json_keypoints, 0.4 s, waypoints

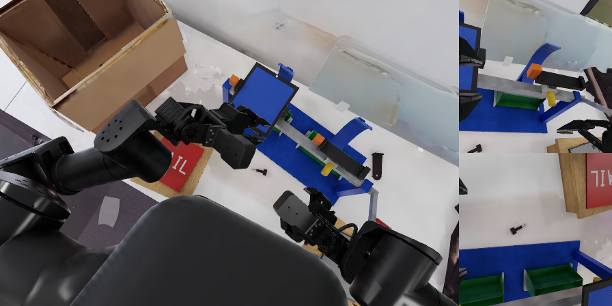R 252 -115 236, 29 36 -89, 95 -22 22, 79. L 352 46 322, 44 -62 -65, -85 -4 -53, 31. Camera 159 20 966, 17 9 -98, 47 -88 0
{"right": {"points": [218.2, -158.2, 342.3, 205.2, -104.1, 225.0, 299.7, -125.6, 246.6]}, "left": {"points": [299.1, 119.9, 399.9, 330.5, 44.6, 308.2, 373.6, 46.8, 335.3]}}

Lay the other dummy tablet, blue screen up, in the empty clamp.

{"right": {"points": [168.1, -182.4, 291.8, 157.9, -141.8, 165.7, 263.4, -166.2, 200.7]}, "left": {"points": [346.4, 94.5, 406.0, 353.8, 14.8, 312.9, 402.1, 13.9, 332.0]}}
